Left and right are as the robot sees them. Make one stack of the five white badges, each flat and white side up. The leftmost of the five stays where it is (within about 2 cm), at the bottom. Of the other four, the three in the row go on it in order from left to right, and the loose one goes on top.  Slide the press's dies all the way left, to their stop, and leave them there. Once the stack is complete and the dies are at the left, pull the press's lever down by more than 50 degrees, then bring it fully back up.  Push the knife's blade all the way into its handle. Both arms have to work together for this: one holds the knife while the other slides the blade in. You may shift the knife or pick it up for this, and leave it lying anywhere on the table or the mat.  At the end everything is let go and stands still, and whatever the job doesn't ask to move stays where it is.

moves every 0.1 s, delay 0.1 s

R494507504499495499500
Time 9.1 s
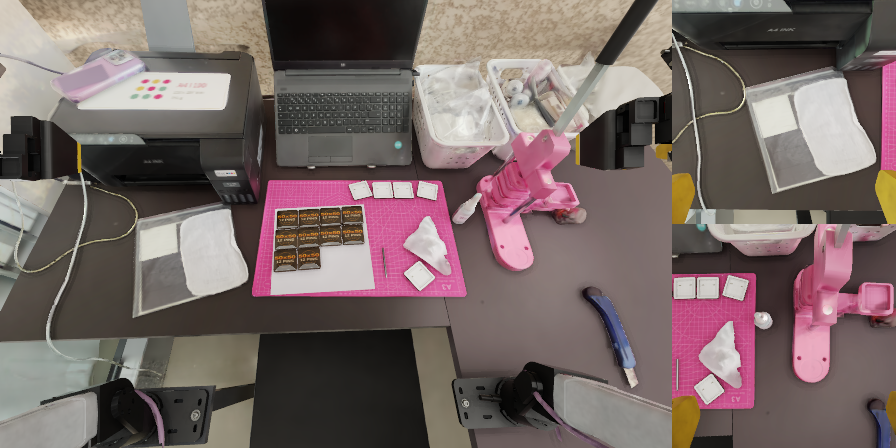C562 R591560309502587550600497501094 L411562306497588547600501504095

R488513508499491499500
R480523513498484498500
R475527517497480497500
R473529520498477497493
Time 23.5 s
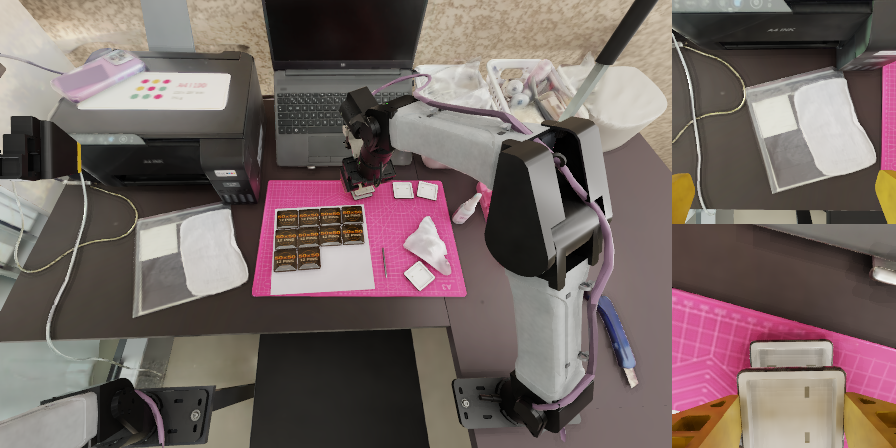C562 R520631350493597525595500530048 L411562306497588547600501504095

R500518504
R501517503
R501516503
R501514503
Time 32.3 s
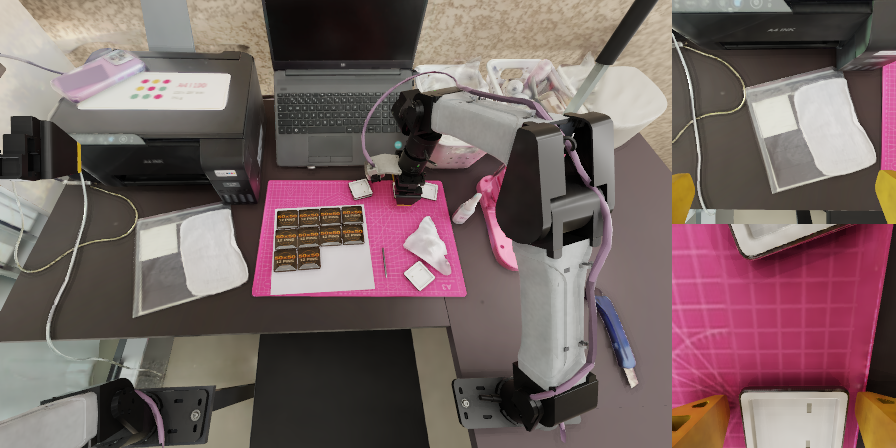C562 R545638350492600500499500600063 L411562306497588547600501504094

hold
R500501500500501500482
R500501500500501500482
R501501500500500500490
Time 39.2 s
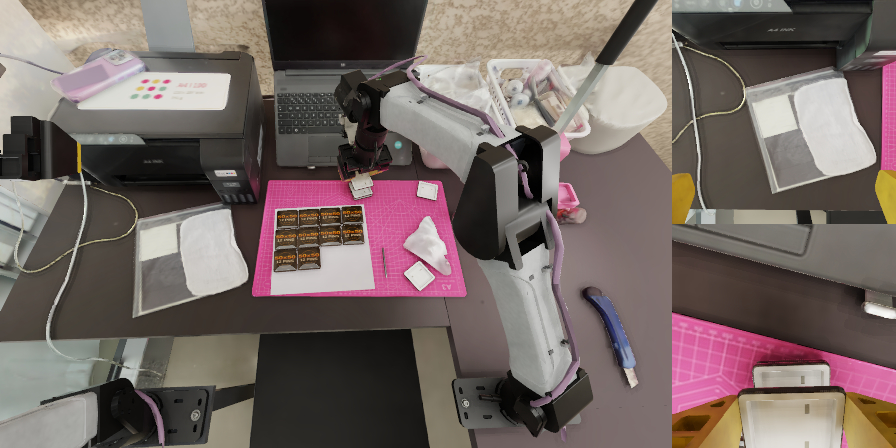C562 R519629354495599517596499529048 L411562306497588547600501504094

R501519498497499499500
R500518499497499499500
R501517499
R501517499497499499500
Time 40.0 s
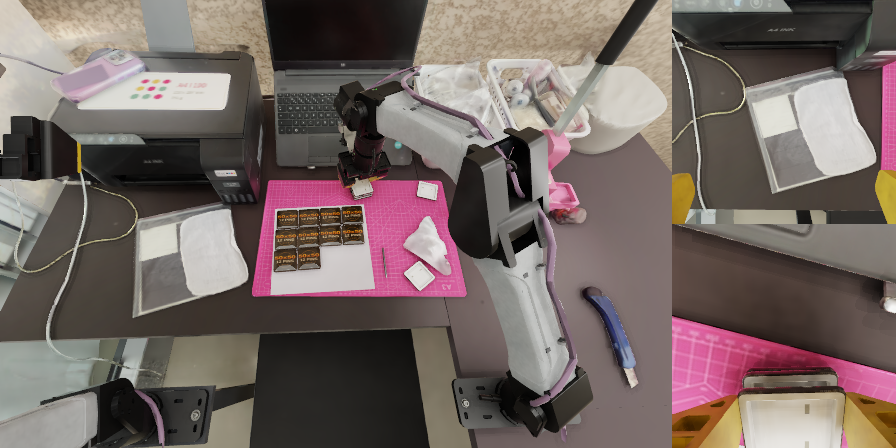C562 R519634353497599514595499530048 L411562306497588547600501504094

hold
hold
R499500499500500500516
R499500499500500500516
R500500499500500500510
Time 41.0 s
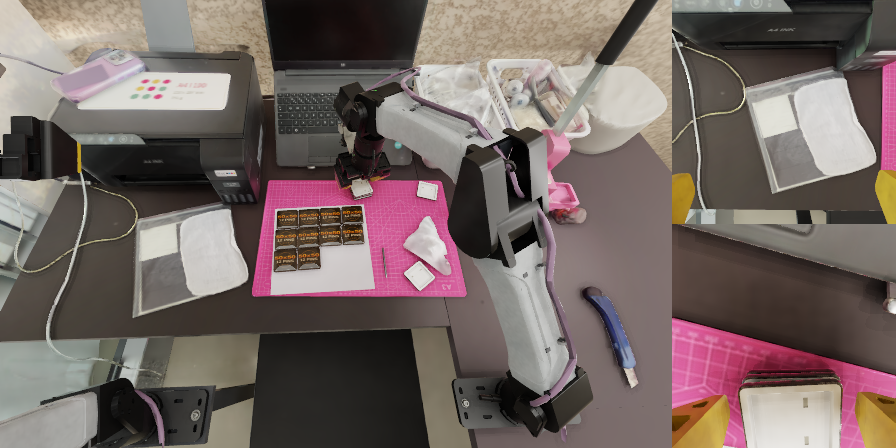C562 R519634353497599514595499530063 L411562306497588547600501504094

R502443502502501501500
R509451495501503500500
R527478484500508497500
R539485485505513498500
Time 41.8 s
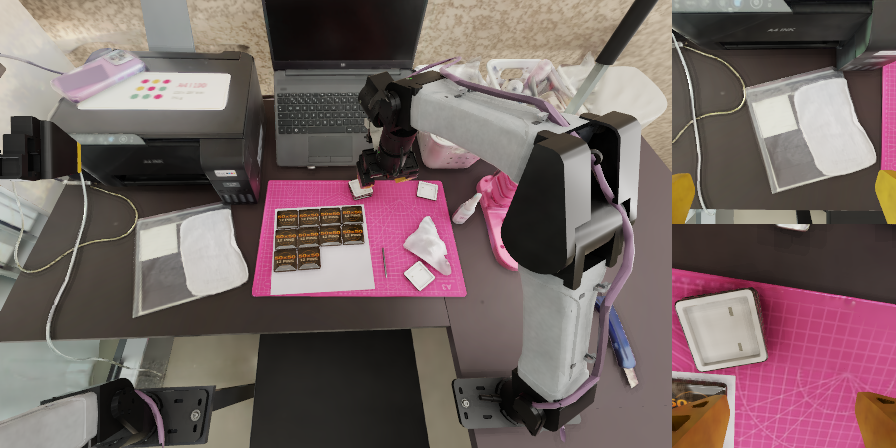C562 R533624346502599517598495517063 L411562306497588547600501504094

R539480518526521503500
R541481516525521502500
R542479516526522502500
R542478516526522501500
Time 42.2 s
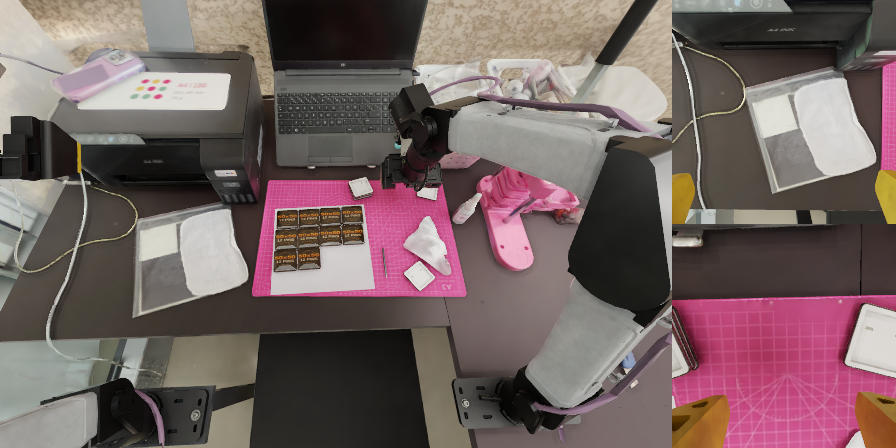C562 R546625345506595532600494499063 L411562306497588547600501504094

R528477517522516501500
R522485517519513501500
R517492516517511501500
R518498511514510501500
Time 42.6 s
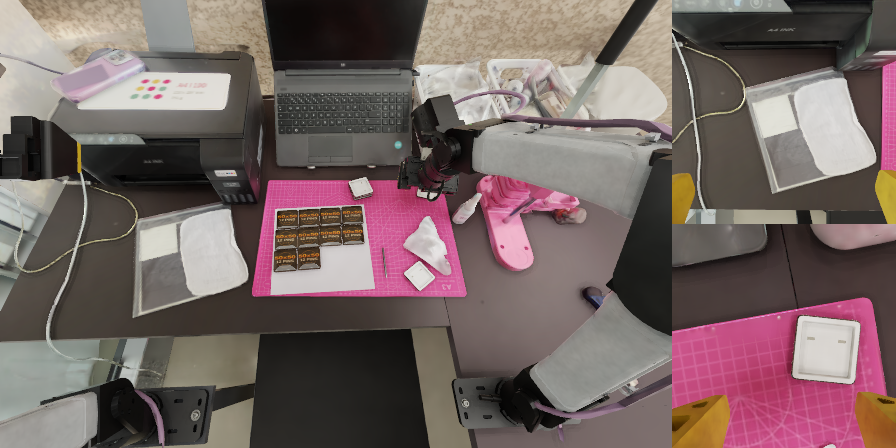C562 R555625346511589543599495485063 L411562306497588547600501504094

R518496511513510501500
R513489513513508501500
R509488513512506501500
R506488512511505501500
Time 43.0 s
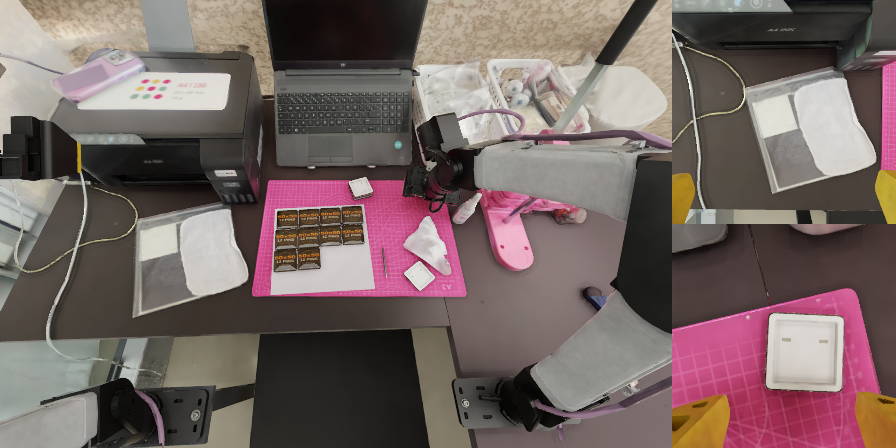C562 R559631345513588546598496479063 L411562306497588547600501504094

R506488511510505501500
R507490510509505500500
R507491509509505500500
R508493509508505500500
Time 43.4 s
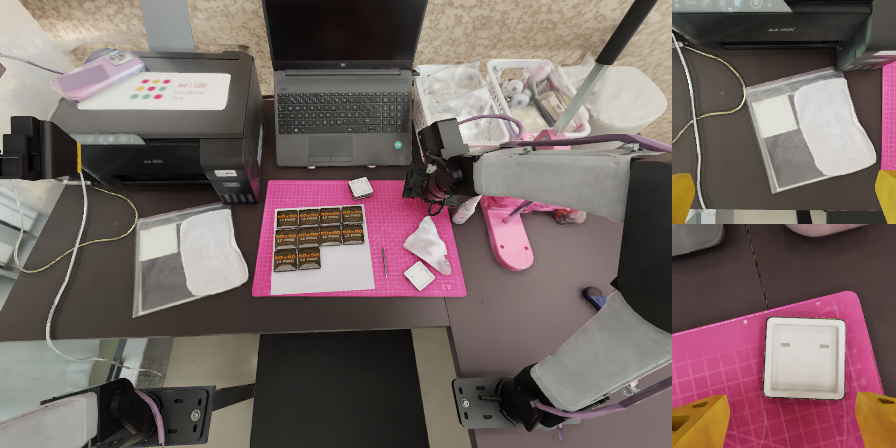C562 R559632346513586549598498478063 L411562306497588547600501504094

R508493508507505500500
R507490509507505500500
R506490508506505500500
R505490507506504500500
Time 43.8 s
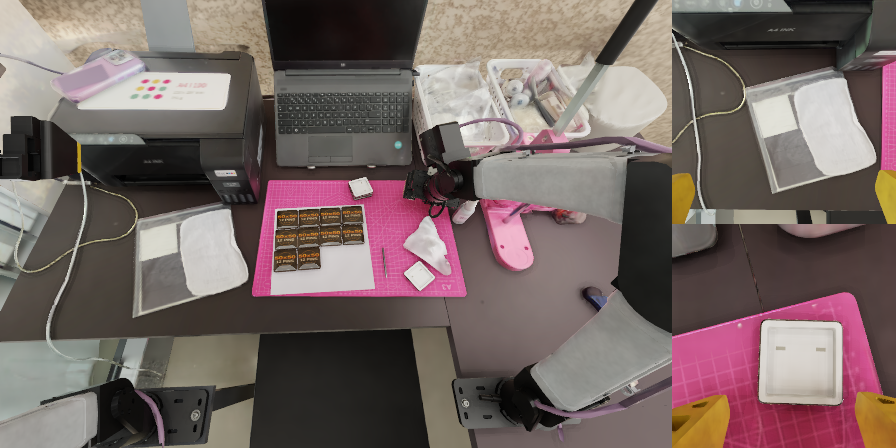C562 R560633346513585550597498477063 L411562306497588547600501504094

R505490507505504499500
R505490507505504499500
R505490507505504499500
R504490507505503500500
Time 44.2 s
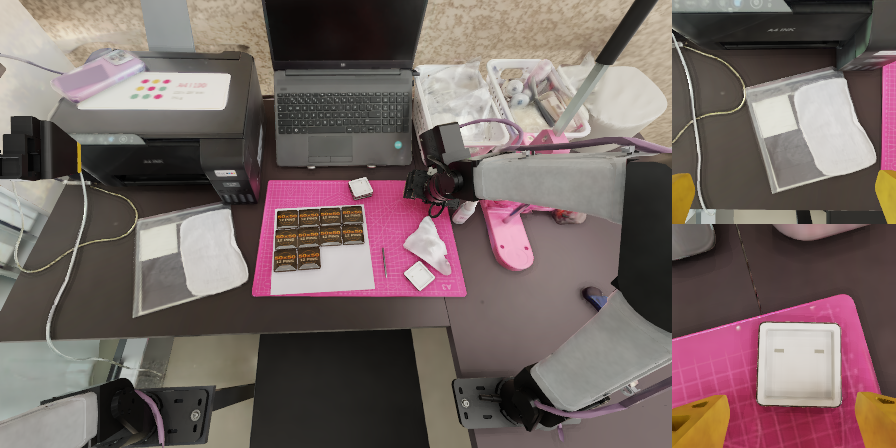C562 R560633346514585551597498476063 L411562306497588547600501504094

R503491505504503500500
R502492504503502500500
R500494502
R499494502
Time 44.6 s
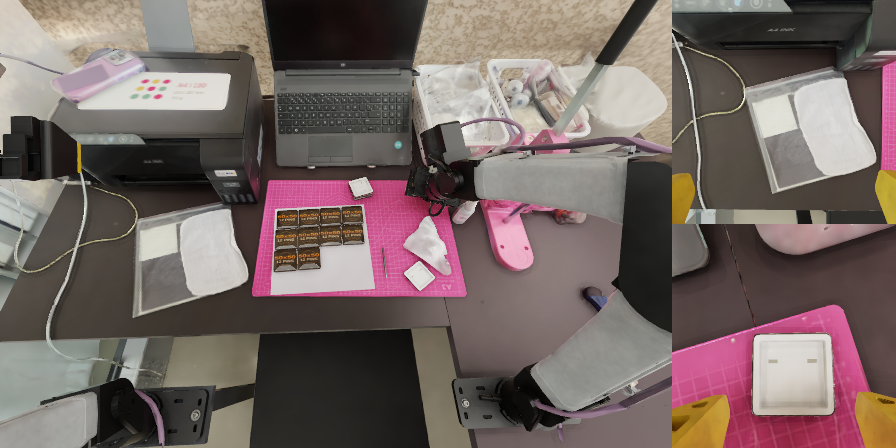C562 R562632347516583553596498473063 L411562306497588547600501504094

R499496501
R499498501
hold
hold
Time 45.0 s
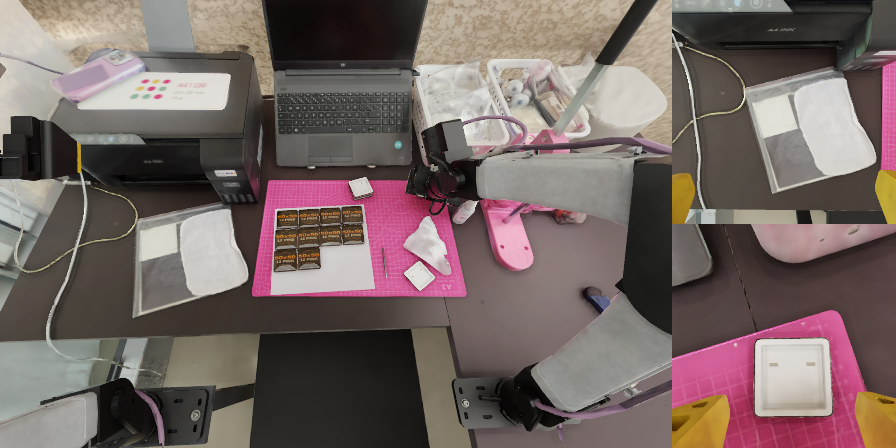C562 R562631348516583554596499473063 L411562306497588547600501504094

hold
R500506502
R502510504
R502514505
R503517504499500500500
R502522501
R501525499496500500500
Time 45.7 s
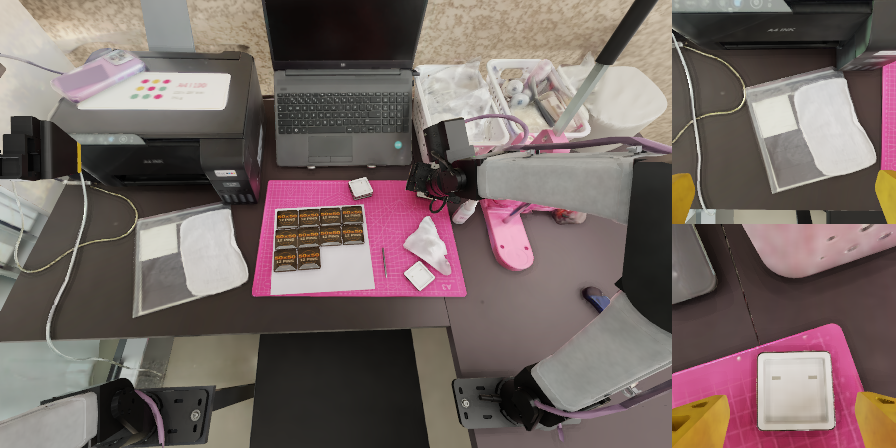C562 R562630350516581557596501472063 L411562306497588547600501504094

R501526497496500499500
R501526495495499499500
R501525495496499499500
R502523494496499499500
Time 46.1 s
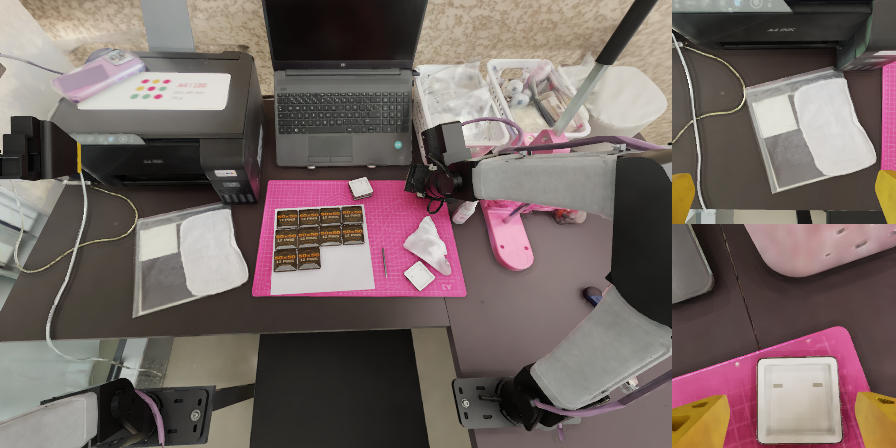C562 R562632351516581557596501472063 L411562306497588547600501504094

R502522493495499499500
R502520493495499499500
R502519494495499499500
R502519494495499499500
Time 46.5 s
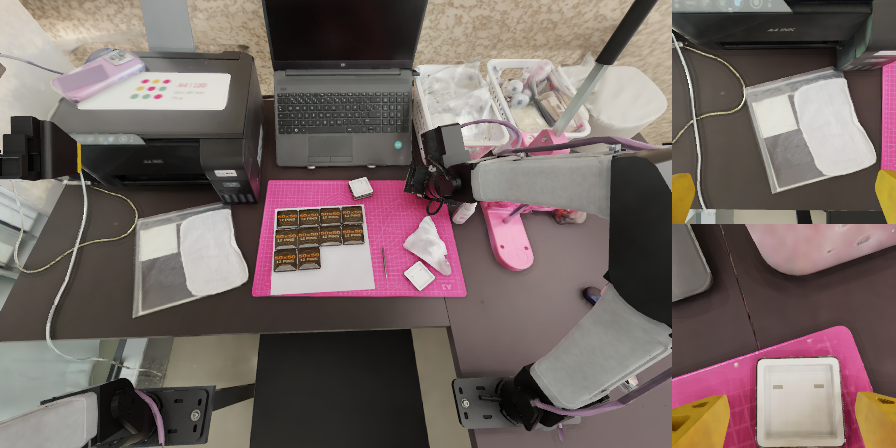C562 R562633351516580557596501472063 L411562306497588547600501504094

R502519493495499499500
R501517493495499499500
R500511495497499500500
R499504498
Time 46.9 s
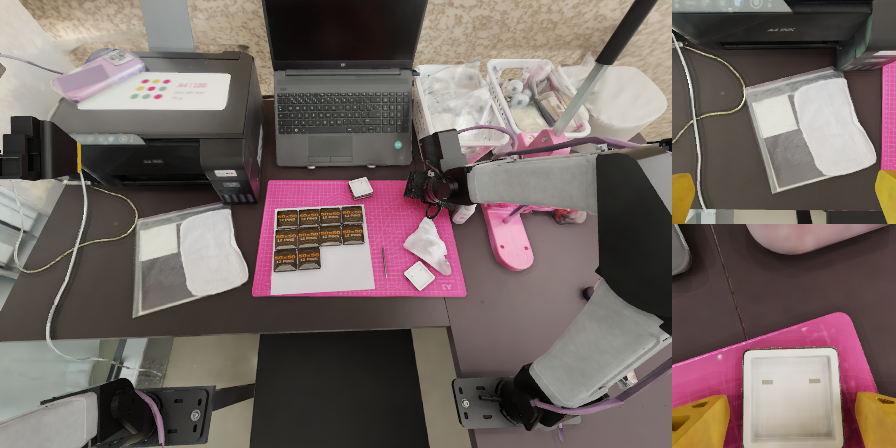C562 R563637349517582554596499472063 L411562306497588547600501504094

hold
hold
R499501499499500500482
R499501499499500500482
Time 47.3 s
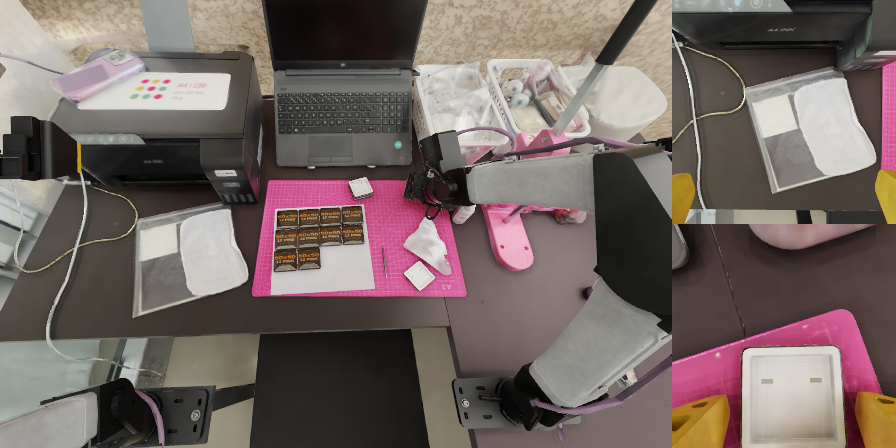C562 R562638349516582554596500472060 L411562306497588547600501504094

R500500499499500500490
hold
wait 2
R499483501
R499466503
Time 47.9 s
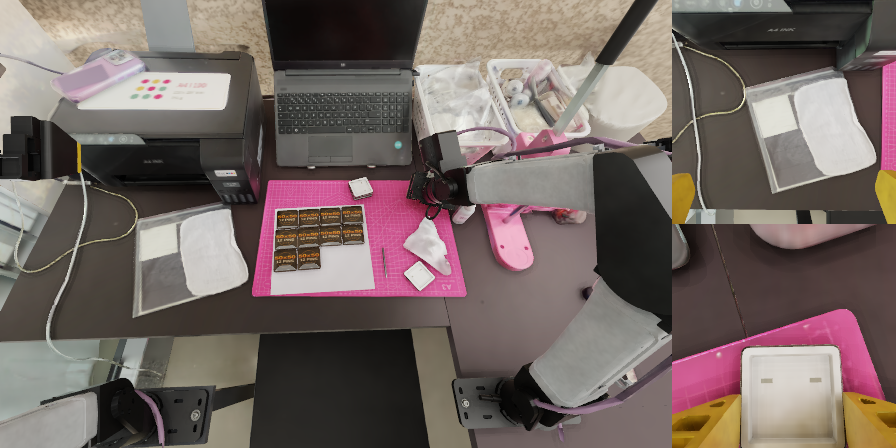C562 R562638349516583554596500472049 L411562306497588547600501504094

R499460503
R499455505
R499451504504500501500
R499450503504500501500
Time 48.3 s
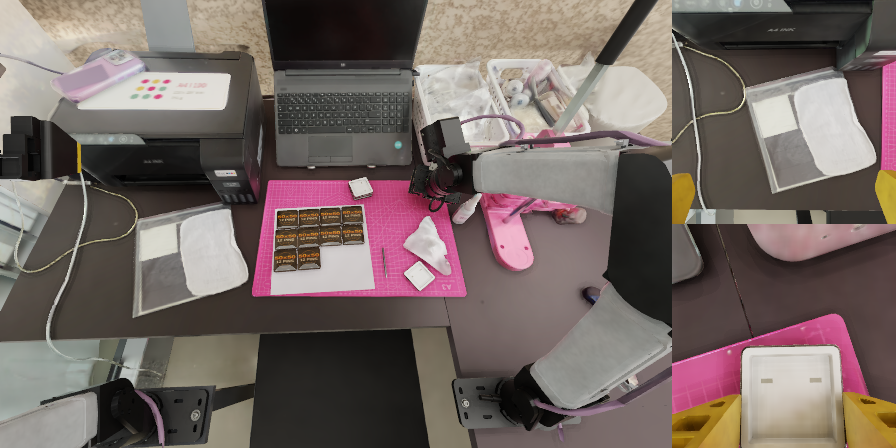C562 R562632349516585551596498473049 L411562306497588547600501504094

R487459502504495501500
R474467502504489501500
R463477501504485501500
R454482500504482501500
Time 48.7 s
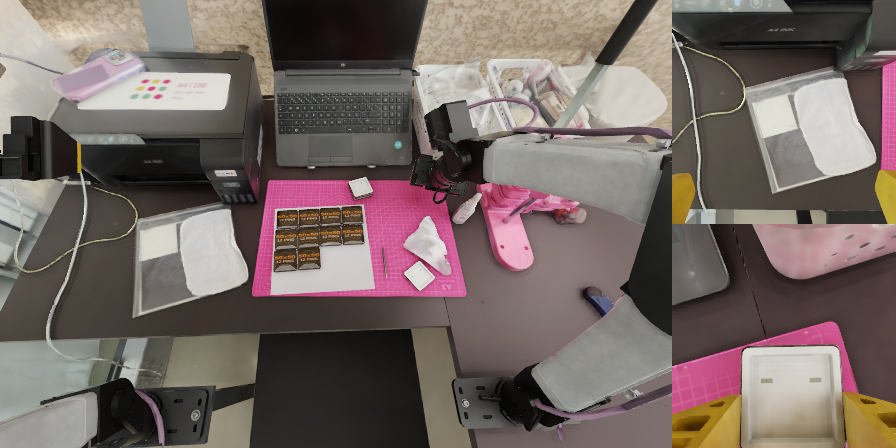C562 R559625348514585551597498477049 L411562306497588547600501504094

R452481503505481501500
R454481505506481502500
R454482507506481502500
R454484506505481502500
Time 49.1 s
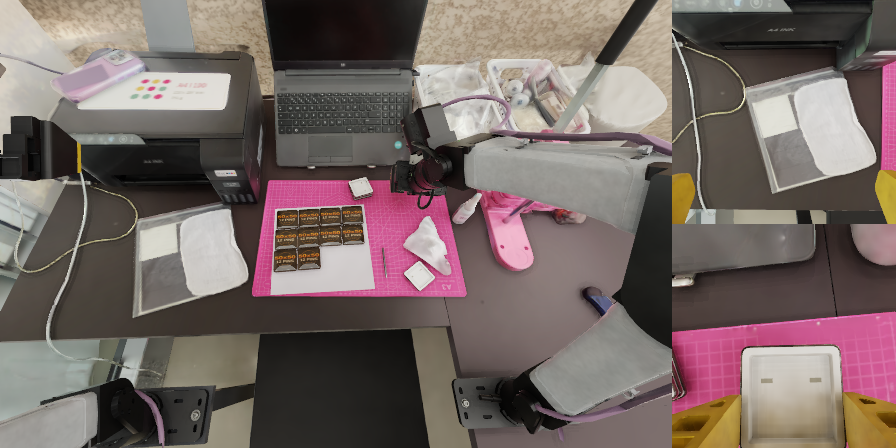C562 R546624346504585552600498496049 L411562306497588547600501504094

R452486507505481502500
R452489507505481502500
R465492506504486502500
R470497506504488502500
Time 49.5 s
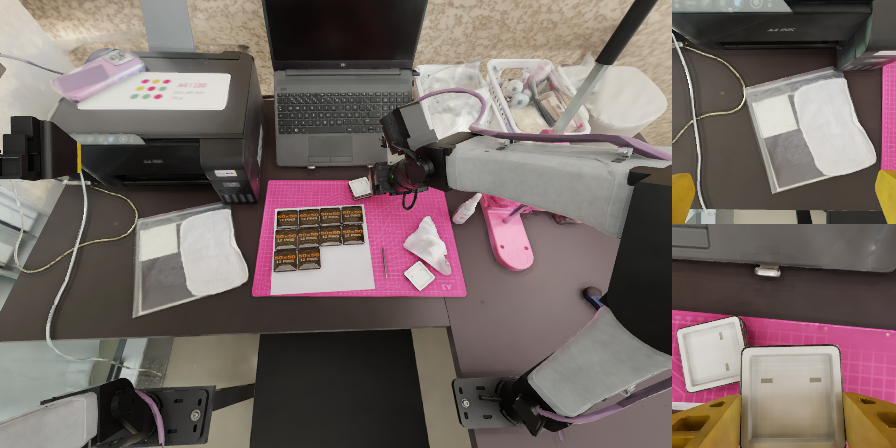C562 R534623345494585552599498514049 L411562306497588547600501504094

R474499507505490503500
R474500508505491503500
R474500508505491503500
R479497508505494503500
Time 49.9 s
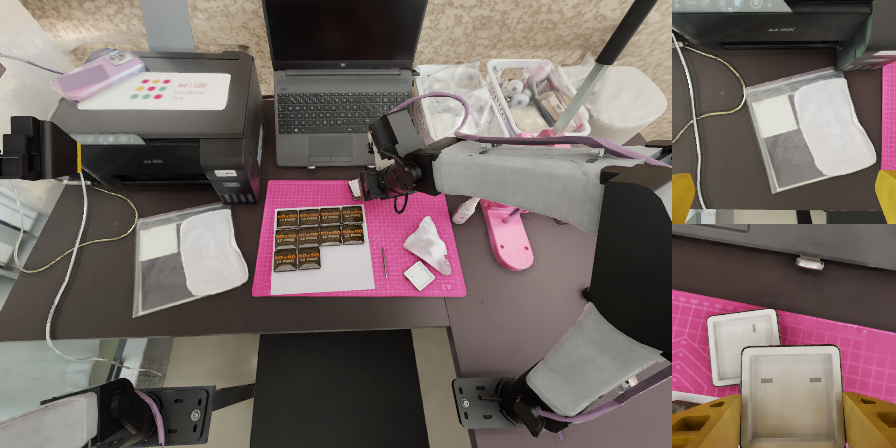C562 R528626345489586550597498524049 L411562306497588547600501504094

R483496508506495503500
R485496509506497503500
R486497508506497503500
R487501506504497502500
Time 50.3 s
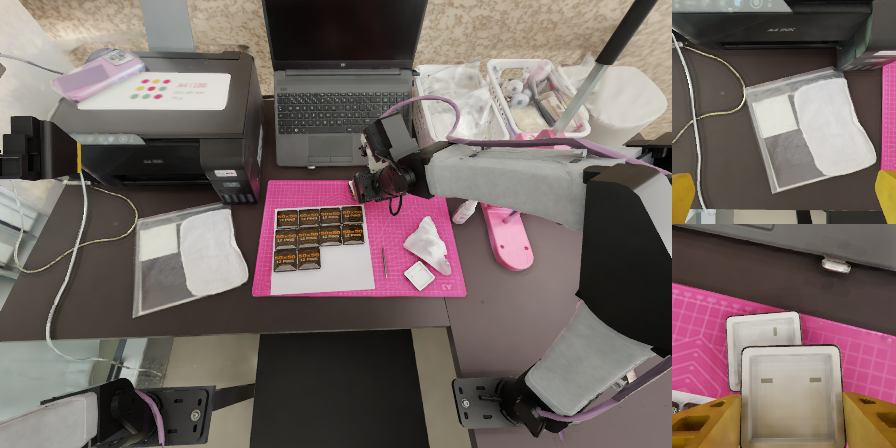C562 R525627345486585551596499527049 L411562306497588547600501504094

R488503504504497502500
R489504503503498502500
R491502503504498502500
R492500503503498502500
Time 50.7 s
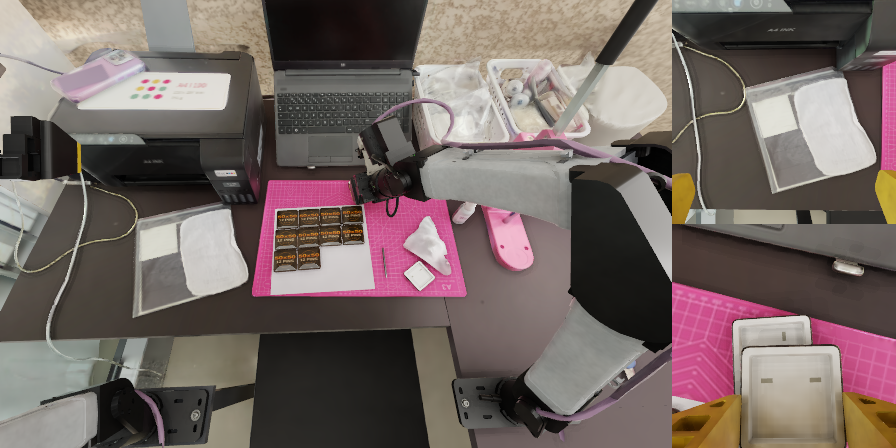C562 R524629345486584552596499529049 L411562306497588547600501504094

R493498503503499502500
R493497504503499502500
R493497504503499502500
R493497504503499501500
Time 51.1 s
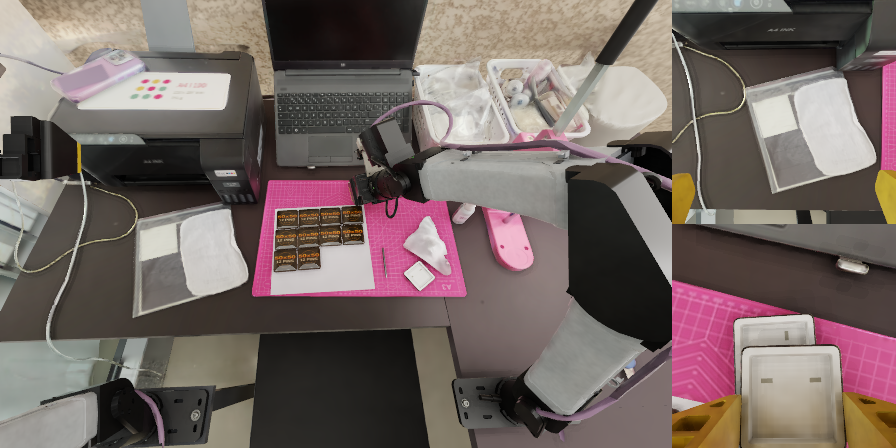C562 R524630345485584552596499529049 L411562306497588547600501504094

R494498503
R496498502
R498498502
R500498501
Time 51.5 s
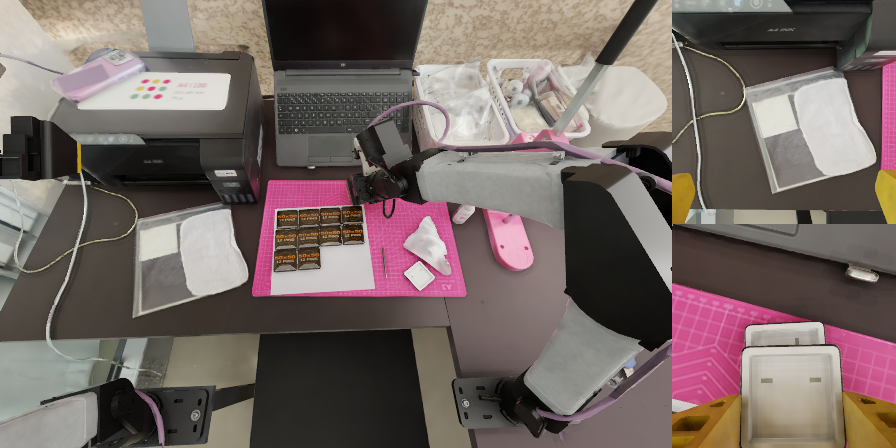C562 R522629346484583553595499530049 L411562306497588547600501504094

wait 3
R499501504500499500500
R498503507
R497504509500498501500
R496502512
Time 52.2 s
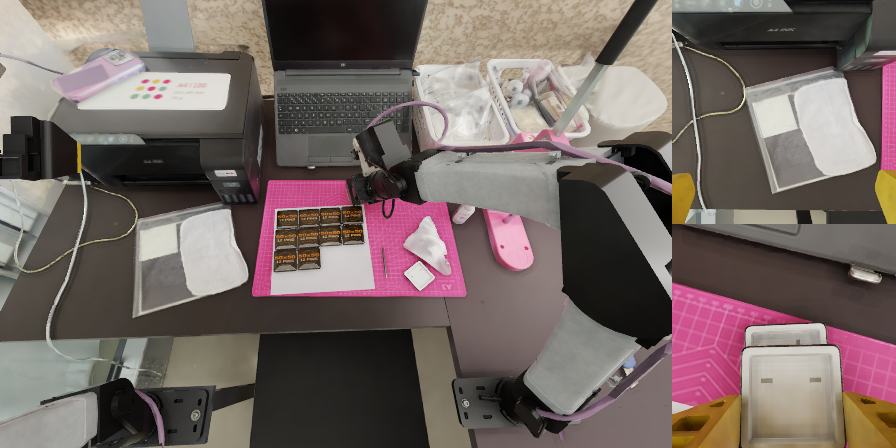C562 R522631346484584553595499531049 L411562306497588547600501504094

R496499512501498501500
R497498511
R499500508
R501501506
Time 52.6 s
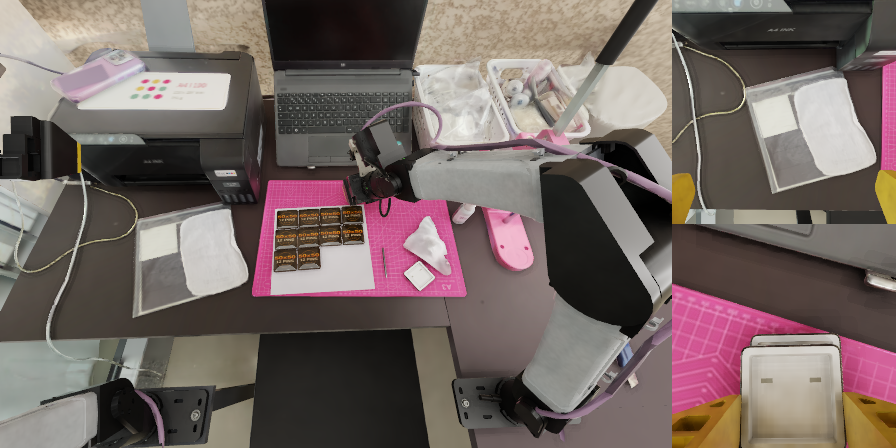C562 R520632348483584552594499533049 L411562306497588547600501504094

R501500506
R502500505
R502499505
R502499505
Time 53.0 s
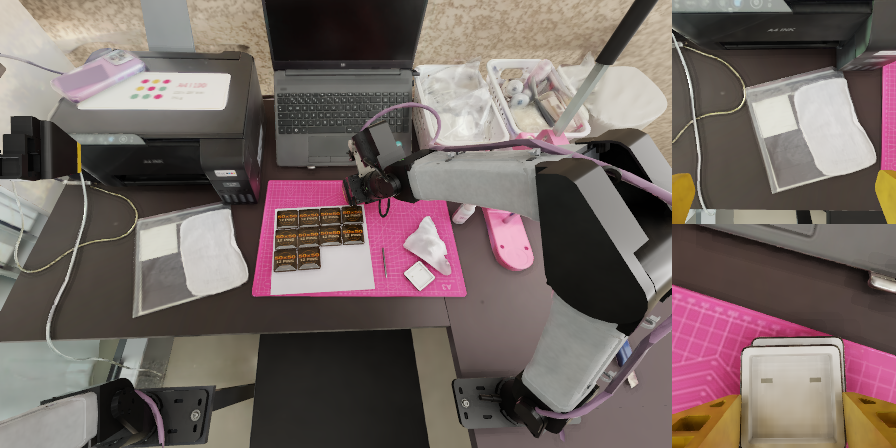C562 R520633348482583552594499534049 L411562306497588547600501504094

R502499505
R502499505
R502499504
R502499503
R501499502
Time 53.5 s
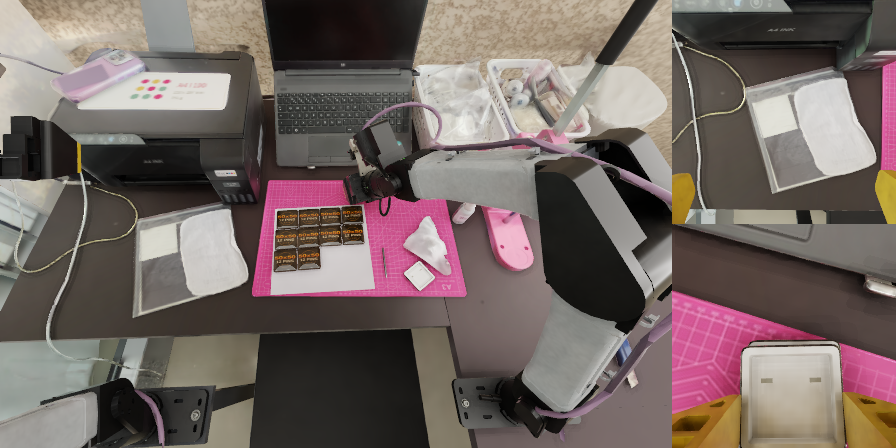C562 R520633349482583552594499533049 L411562306497588547600501504094

R500499501
hold
hold
hold
R499499500501500500515
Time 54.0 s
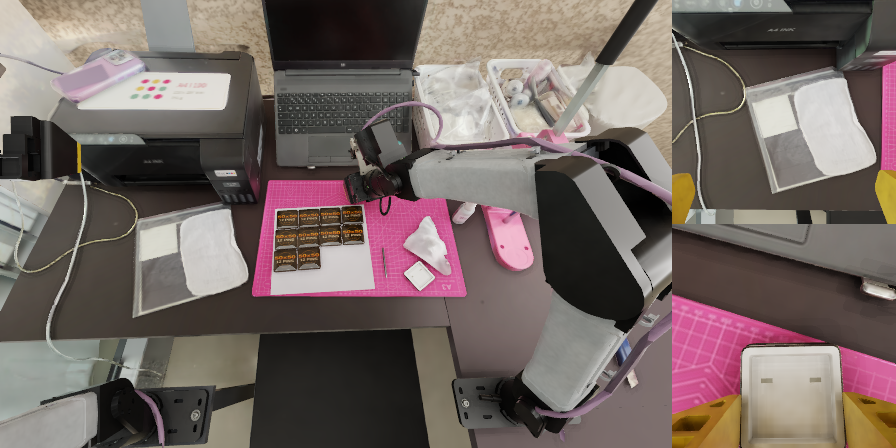C562 R520633349482583553594499533049 L411562306497588547600501504094

R500499500500500500515
R500499500500500500510
hold
hold
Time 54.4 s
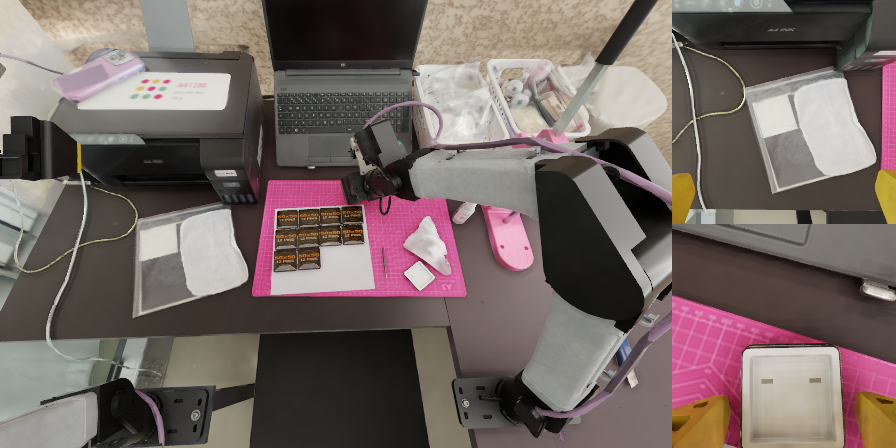C562 R520633349482583553594499533063 L411562306497588547600501504094

hold
R499476500
R498452502
R501444498500502501500
R504444491500504501500
R513464474497511501500
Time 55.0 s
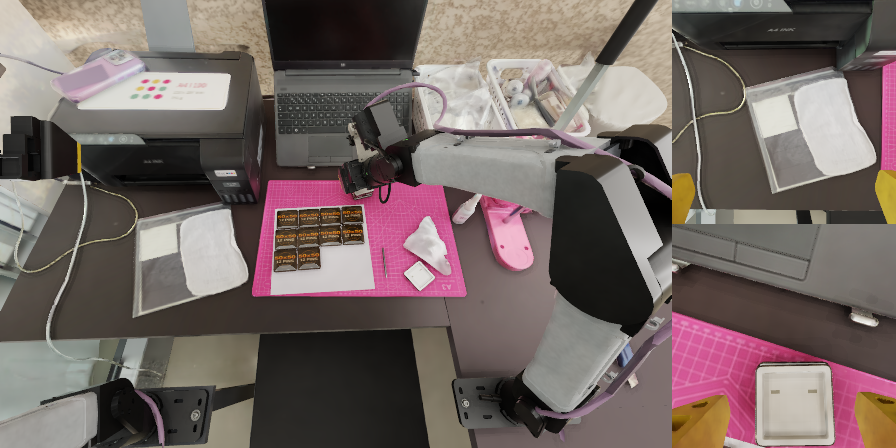C562 R519623351482583553594500533063 L411562306497588547600501504094

R519484463493519501500
R524498456491525501500
R527504451490528501500
R528504453490530501500
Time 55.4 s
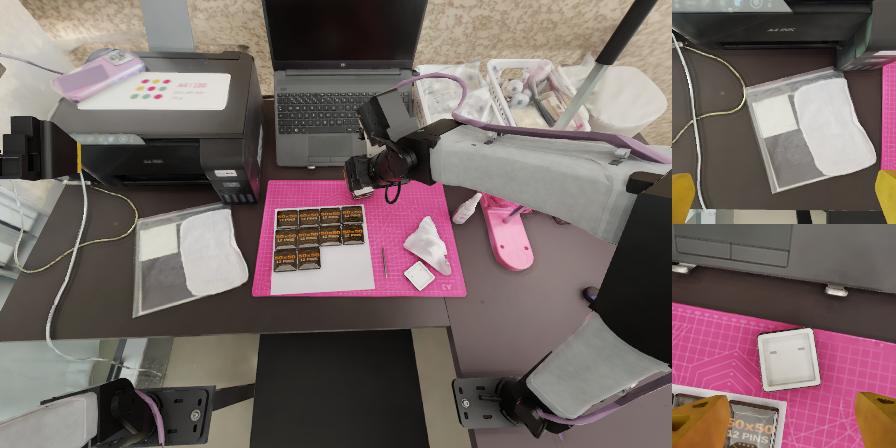C562 R523617343487585552598503519063 L411562306497588547600501504094

R529501455492531501500
R529499455492531501500
R530500453492531501500
R530501453492531501500
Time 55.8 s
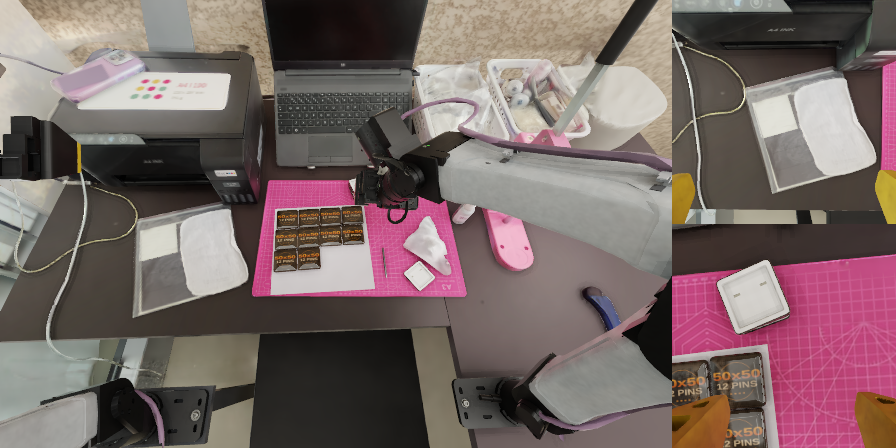C562 R528618331498589546600506493063 L411562306497588547600501504094

R531501453492532500500
R532502452492532500500
R532502451492532499500
R533502450492531499500
